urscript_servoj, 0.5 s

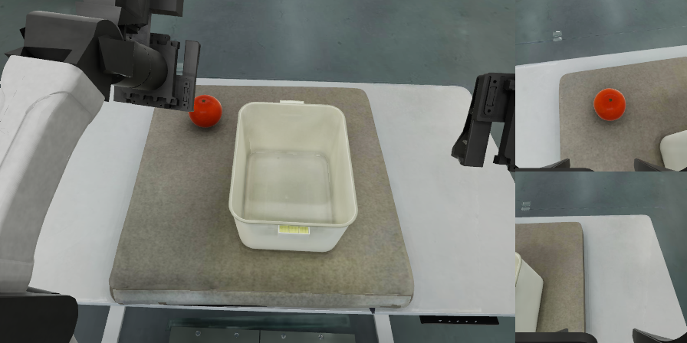R joints -1 85 111 -69 1 -1, 336 -258 270, 73 -3 -68, -1 -100 2, 73. L joints -7 105 119 -60 -2 -1, 447 201 214, 70 -6 -71, -9 -100 -1, 73. Camera 52 22 611, 56 4 -83, 8 -100 1
servoj([-0.0160, 1.4751, 1.9289, -1.2098, 0.0184, -0.0164]) # right
rq_move(3) # right
servoj([-0.1226, 1.8246, 2.0791, -1.0416, -0.0276, -0.0168]) # left
rq_move(4) # left

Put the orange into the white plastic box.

servoj([-0.1438, 2.1160, 2.2305, -0.8937, -0.0123, -0.0139]) # left
